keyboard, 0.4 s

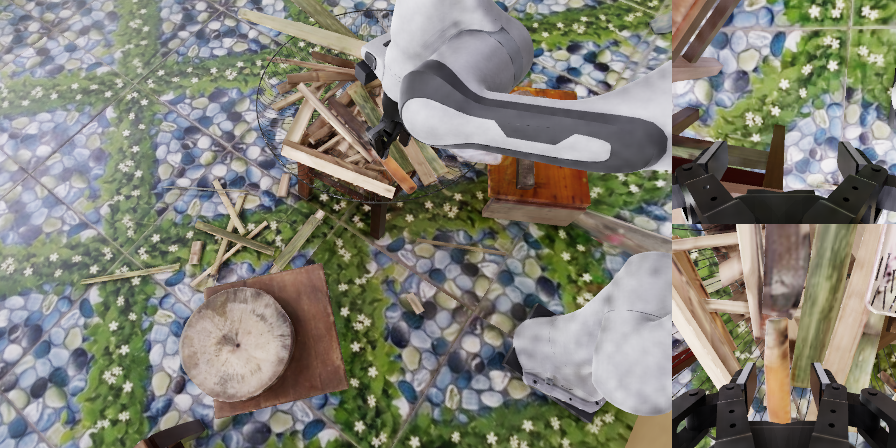R 95 629 418, -5 100 -3, 81 5 58, 42. L -127 669 -169, 1 100 -3, 79 -2 -61, 85. Camera 987, -2 92 38, 100 2 0

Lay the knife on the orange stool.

R> a1 f15
